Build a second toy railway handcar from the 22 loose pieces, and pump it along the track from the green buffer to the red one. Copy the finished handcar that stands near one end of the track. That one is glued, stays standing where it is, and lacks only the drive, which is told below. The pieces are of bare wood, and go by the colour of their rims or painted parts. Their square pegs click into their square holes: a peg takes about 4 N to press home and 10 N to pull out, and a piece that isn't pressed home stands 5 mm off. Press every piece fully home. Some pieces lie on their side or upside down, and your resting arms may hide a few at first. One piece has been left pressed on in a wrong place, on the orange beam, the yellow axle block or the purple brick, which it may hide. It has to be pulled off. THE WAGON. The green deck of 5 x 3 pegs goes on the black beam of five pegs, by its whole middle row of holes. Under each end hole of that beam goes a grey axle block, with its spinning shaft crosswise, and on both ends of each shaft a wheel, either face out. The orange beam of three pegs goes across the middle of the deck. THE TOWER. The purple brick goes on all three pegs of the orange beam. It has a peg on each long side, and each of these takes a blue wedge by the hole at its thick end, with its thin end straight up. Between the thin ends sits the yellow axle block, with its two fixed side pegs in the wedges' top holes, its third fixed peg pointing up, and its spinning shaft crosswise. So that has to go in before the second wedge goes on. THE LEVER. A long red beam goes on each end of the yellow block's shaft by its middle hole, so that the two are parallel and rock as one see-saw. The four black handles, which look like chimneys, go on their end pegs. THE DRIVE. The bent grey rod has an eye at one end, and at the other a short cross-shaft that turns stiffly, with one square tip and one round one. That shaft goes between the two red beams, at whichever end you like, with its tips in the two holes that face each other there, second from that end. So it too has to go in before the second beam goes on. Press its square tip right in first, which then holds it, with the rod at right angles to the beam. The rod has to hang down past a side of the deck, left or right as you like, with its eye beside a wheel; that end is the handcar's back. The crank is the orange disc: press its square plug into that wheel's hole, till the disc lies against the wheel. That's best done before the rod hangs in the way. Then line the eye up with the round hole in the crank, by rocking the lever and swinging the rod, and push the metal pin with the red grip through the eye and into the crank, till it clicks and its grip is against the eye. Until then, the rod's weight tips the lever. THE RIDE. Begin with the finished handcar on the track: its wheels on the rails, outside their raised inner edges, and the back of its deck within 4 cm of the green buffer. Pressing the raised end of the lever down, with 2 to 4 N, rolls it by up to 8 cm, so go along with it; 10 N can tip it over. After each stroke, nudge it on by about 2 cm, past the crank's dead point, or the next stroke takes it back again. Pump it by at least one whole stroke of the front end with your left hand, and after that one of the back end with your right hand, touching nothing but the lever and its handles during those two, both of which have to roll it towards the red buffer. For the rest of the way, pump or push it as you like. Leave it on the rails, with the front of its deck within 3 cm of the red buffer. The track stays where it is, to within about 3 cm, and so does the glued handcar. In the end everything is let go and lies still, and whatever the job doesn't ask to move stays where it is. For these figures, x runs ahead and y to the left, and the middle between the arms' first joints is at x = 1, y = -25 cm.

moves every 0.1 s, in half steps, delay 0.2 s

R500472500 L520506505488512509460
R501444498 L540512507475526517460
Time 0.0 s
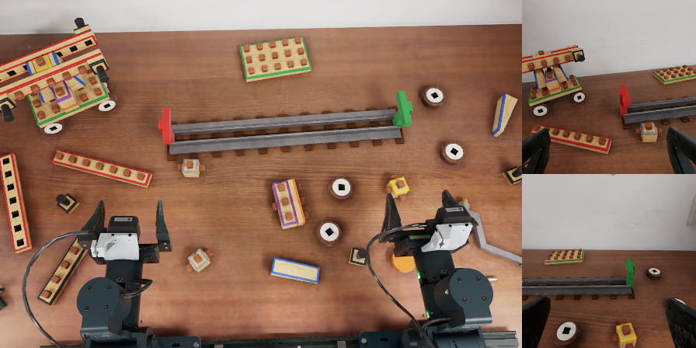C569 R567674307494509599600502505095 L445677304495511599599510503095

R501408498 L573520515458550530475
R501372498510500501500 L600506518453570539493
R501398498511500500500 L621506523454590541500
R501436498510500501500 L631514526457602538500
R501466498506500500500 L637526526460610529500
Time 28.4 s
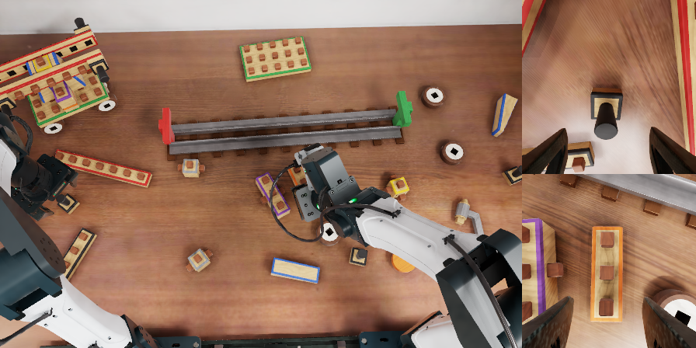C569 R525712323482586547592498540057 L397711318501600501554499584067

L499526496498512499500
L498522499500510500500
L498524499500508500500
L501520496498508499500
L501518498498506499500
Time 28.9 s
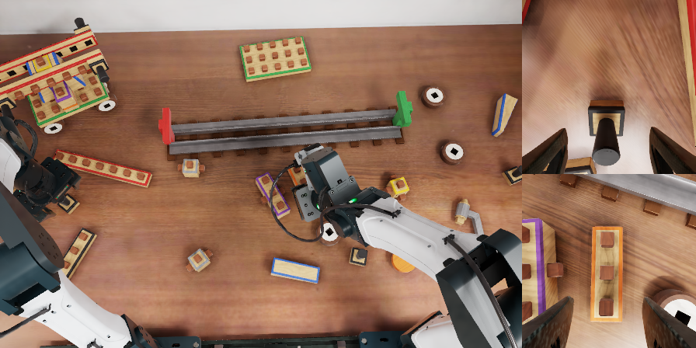C569 R525712323482586547592498540057 L396716318500600501558499581067

L500516500
L500516500
L501516498
L501516498
L501512498
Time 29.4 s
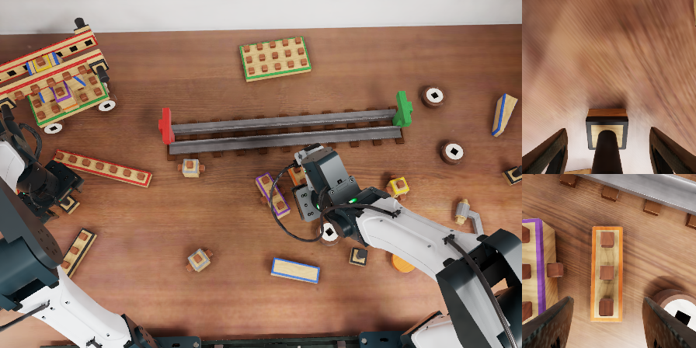C569 R525712323482586547592498540057 L396719318501600500559500581067

L501506498
hold
hold
hold
L500502500502504501460
L500502500502504501460
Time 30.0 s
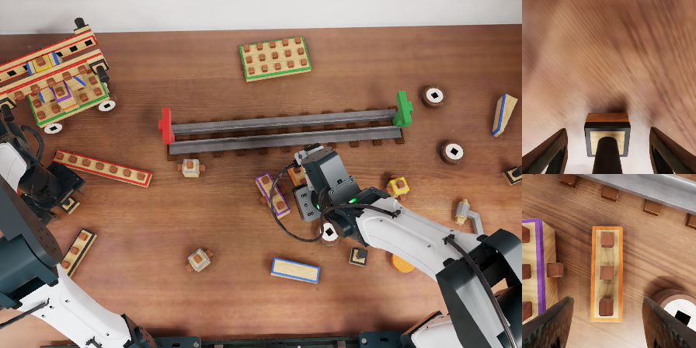C569 R525712323482586547592498540057 L396721317501600500559500581067

L501500498500502500460
L500498500500502500470
L500498500500502500471
L500498500500500500471
L502498501500500500471
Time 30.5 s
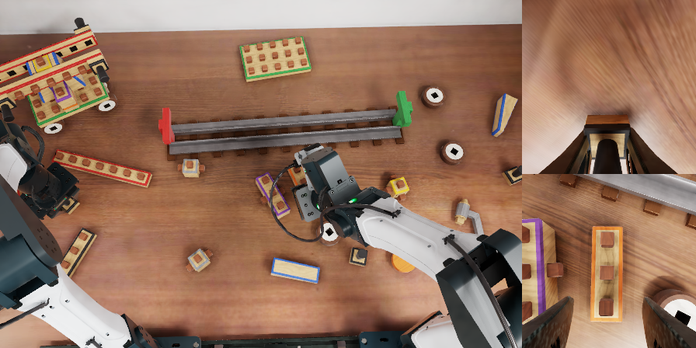C569 R525712323482586547592498540057 L396721318501600500560500580031

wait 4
L500470500
L500440500
L531410521509492510490
L550382558524484523490
L595388575540468531490
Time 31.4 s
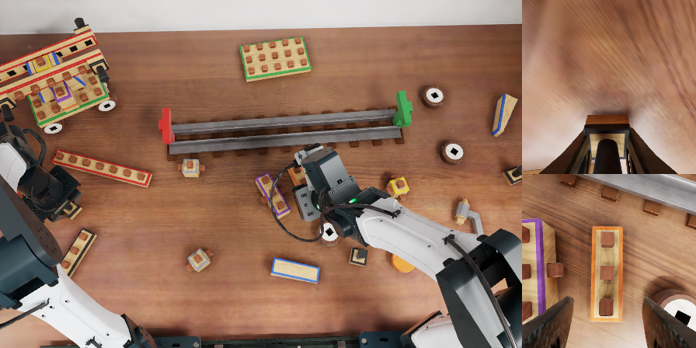C569 R525712323482586547592498540057 L399719314504600495560502580031

L634420570545458528490
L650462544547446516490
L648484526548440508490
L618502509545442499490
L592512504542448495490
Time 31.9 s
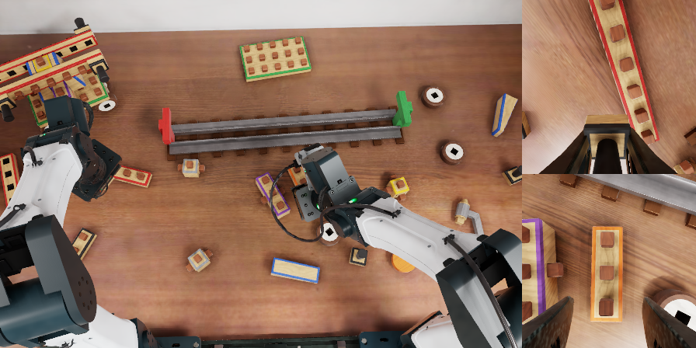C569 R525712323482586547592498540057 L425706327486597522549488586031

L549526500527460495490
L516532497516470497490
L501516503509482499490
L499508502504488499490
L501502503503494499490
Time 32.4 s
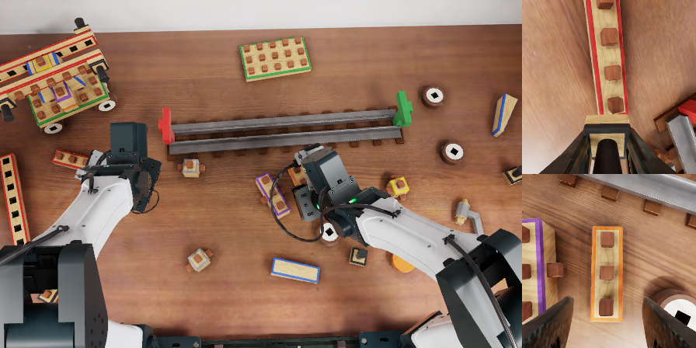C569 R525712323482586547592498540057 L437712327481592535531472591031

L501502503
L503502503
L503500503
hold
hold
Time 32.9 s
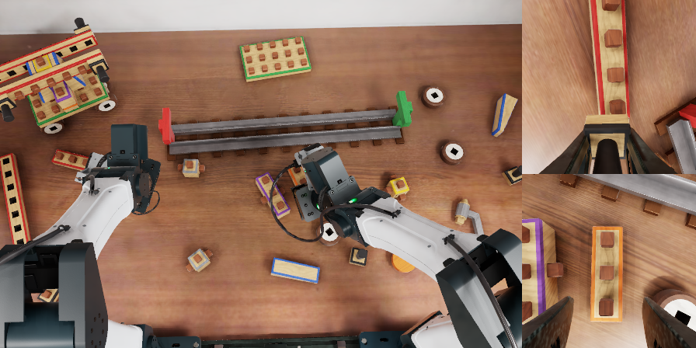C569 R525712323482586547592498540057 L436712327481592535529471591030

hold
hold
hold
hold
hold
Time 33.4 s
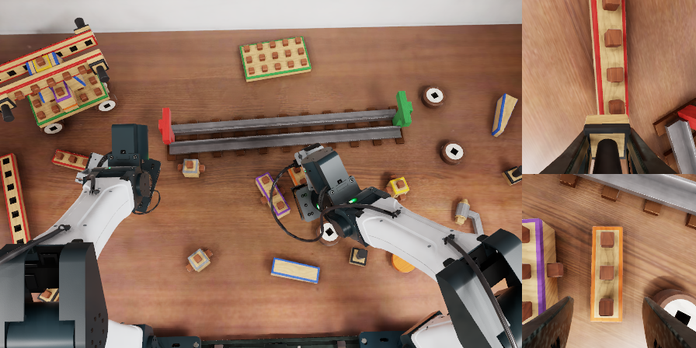C569 R525712323482586547592498540057 L437712327481591535529471591030

L501504503
L501508503
L501510503
L501508503
L498504506
L497502508
L494500511
